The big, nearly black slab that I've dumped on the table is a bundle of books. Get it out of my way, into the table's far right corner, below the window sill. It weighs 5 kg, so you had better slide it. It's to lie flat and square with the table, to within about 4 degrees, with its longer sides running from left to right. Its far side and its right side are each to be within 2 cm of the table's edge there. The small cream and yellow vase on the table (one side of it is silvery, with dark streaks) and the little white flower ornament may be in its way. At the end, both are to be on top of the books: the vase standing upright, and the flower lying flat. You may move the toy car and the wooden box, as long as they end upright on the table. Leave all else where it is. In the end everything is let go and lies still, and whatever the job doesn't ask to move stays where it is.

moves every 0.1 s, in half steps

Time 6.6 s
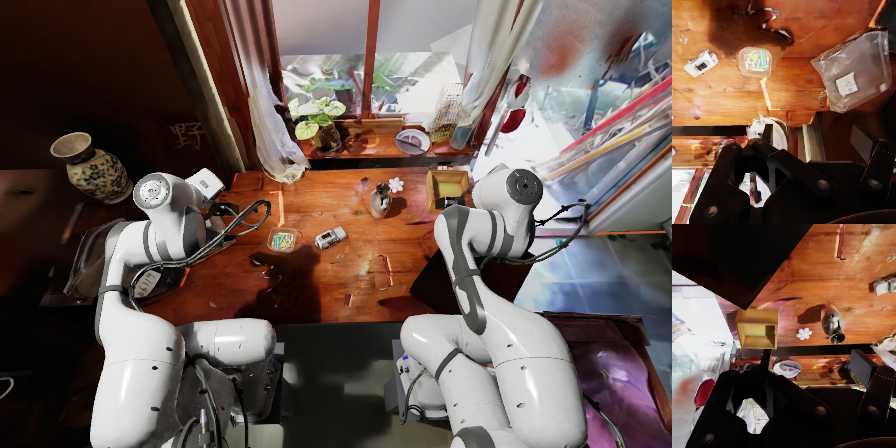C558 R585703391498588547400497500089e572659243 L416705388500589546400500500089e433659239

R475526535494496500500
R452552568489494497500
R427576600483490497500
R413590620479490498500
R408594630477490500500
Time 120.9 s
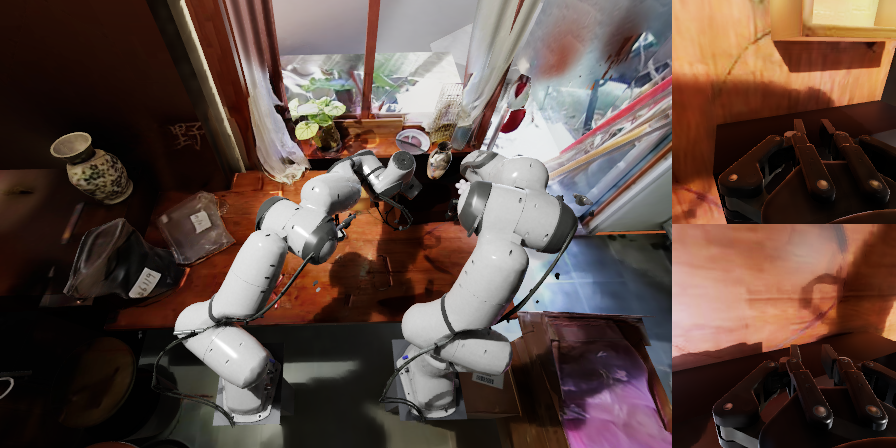C558 R609780430459591501409460497037e590647346 L556782462507594534497466594028e475680359

R480354381501502499536 L384380420499498501535
R473352382503502497527 L372368398499498504530
R471376395501504499528 L373380389497498506532
R474398406500506497519 L378396387497498506524
R476418417500506497521 L387420397496498504523
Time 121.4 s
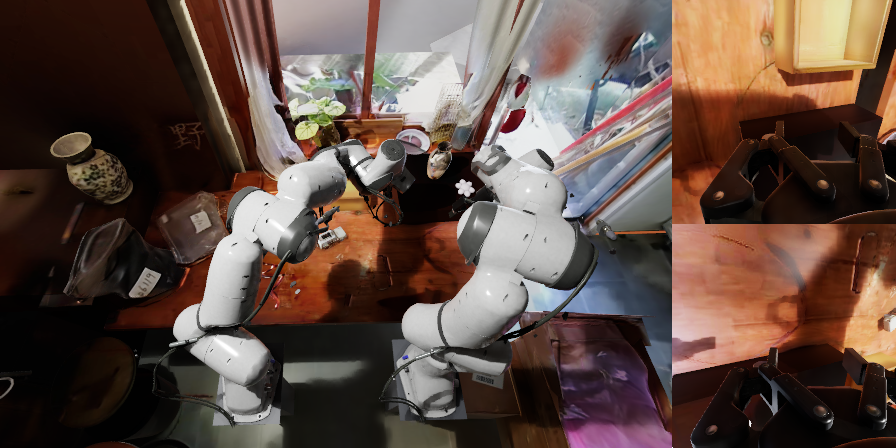C558 R606757415459591502409460494078e582636324 L545761453507594534497466594070e465659350

R480428425499506499512 L394436407496498504514
R486450445499506499510 L401448417497498506514
R491468462499506499500 L405450425499498504508
R495486477499506499500 L418466438499496504507
R496494484499506499500 L430482451
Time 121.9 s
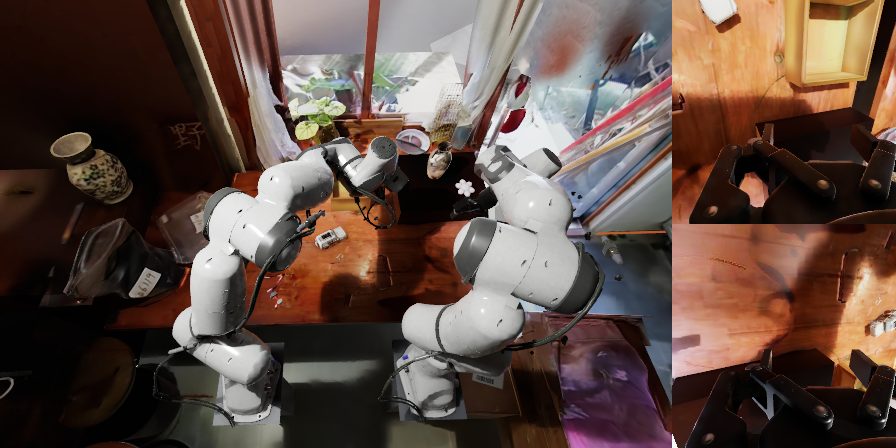C558 R605750408460591502409460494089e578633314 L538750444507594534498466594088e458648341

R497498486499506499500 L439496462
R497496489499506499500 L445504469
R499496490 L450506474
R500494494 L452504476
R500496497 L455502476
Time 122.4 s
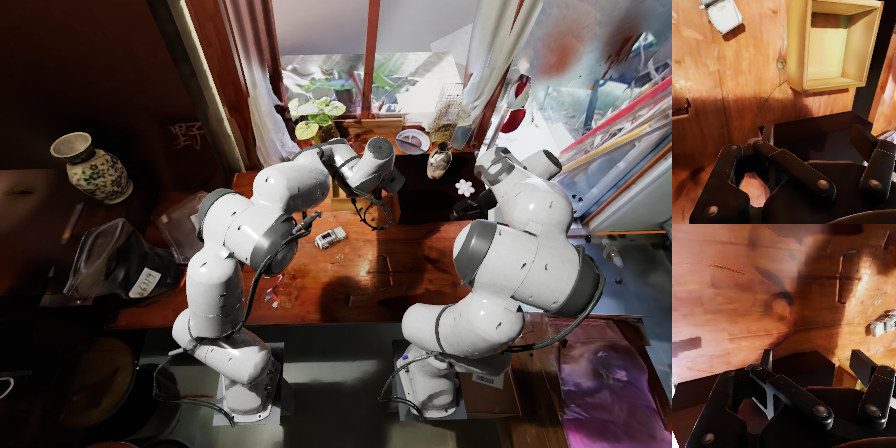C558 R604750406460592502408460497089e578633313 L534749443507594534497466594088e456646338

L464506477
L475512477
R499502504 L486518480
R500502506 L496518490
R500502506 L501512499
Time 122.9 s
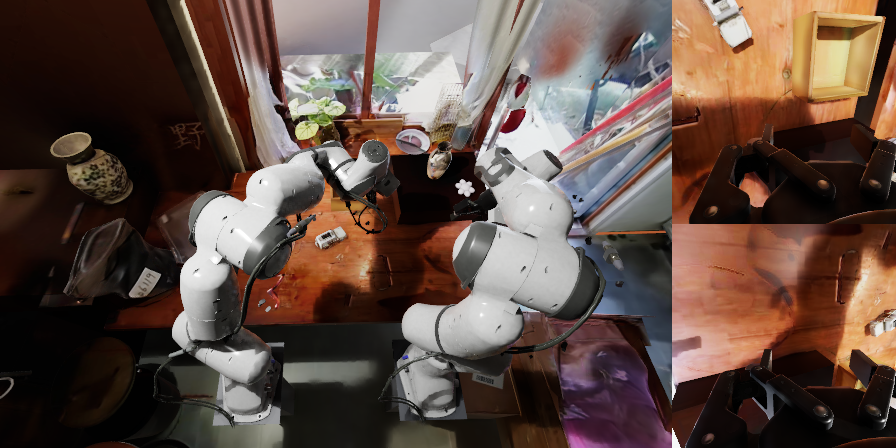C558 R604749406460592502408460497089e578633312 L530750439505594533497467594088e454644335

R501502504 L504506504
R503502503 L506502506
R501502501 L506502506
L506502506
L506502506
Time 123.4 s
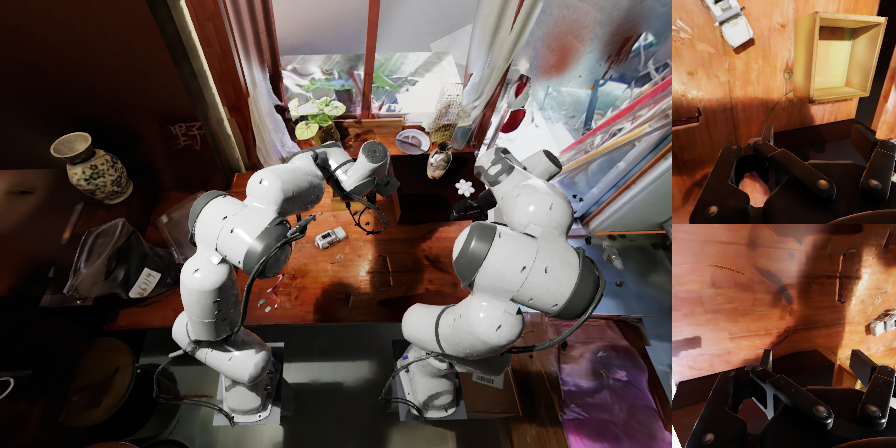C558 R604749406460592503408460497089e578633312 L530750439505594533497467594088e454644335

L506502506
L506502506
L506502506
L506502506
L504502507
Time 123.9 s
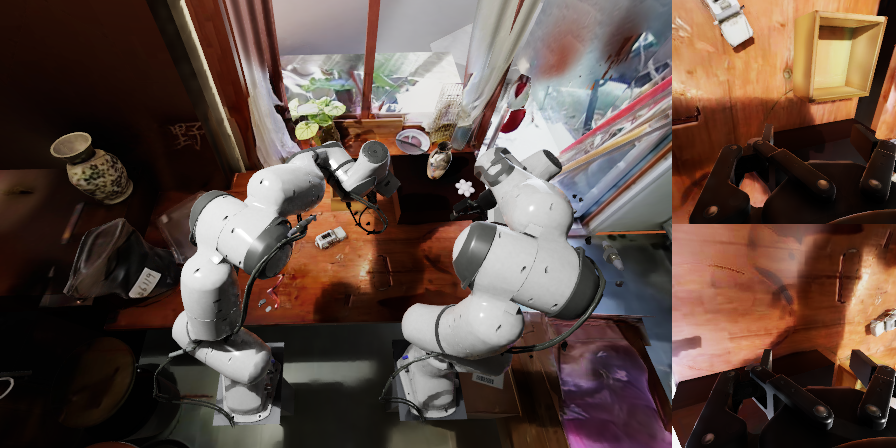C558 R604749406460592503408460497089e578633312 L530750439505594533496467594088e455644336

L503502506
hold
hold
hold
hold
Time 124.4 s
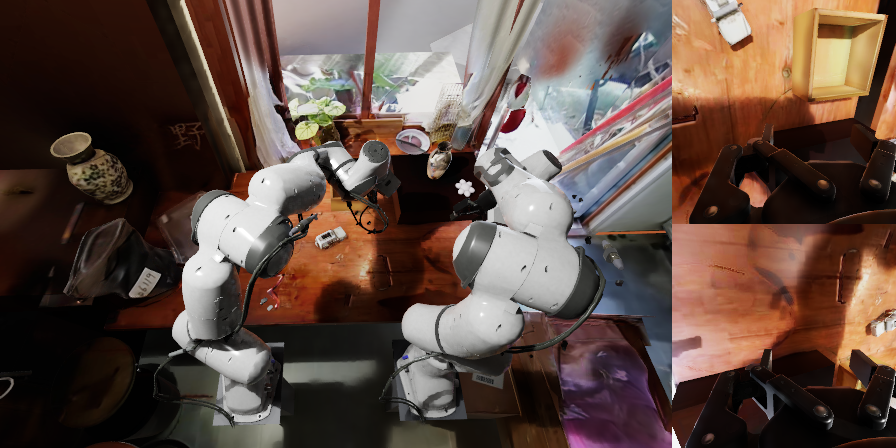C558 R604750406460592502408460497089e578633312 L531750440505594533496467594088e455645336

hold
hold
hold
hold
hold
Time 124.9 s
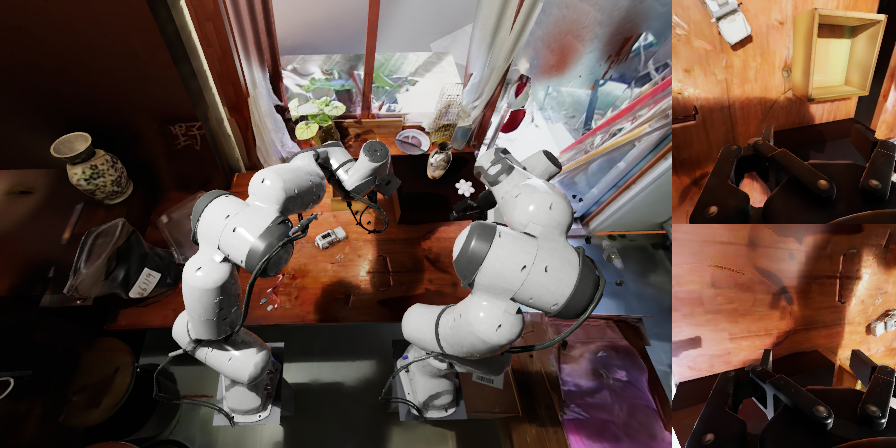C558 R604750406460592502408460497089e578633312 L531750440506594533496467594088e455645336

hold
hold
hold
hold
hold
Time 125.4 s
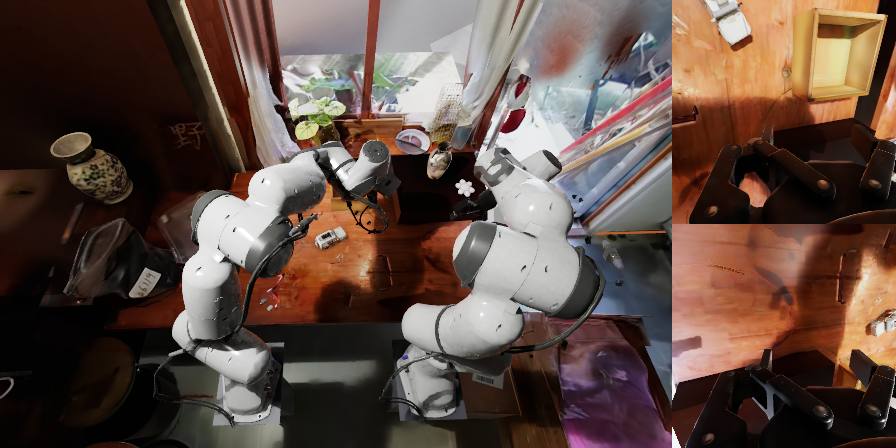C558 R604750406460592502408460497089e578633312 L531750440506594533496467594088e455645336

done
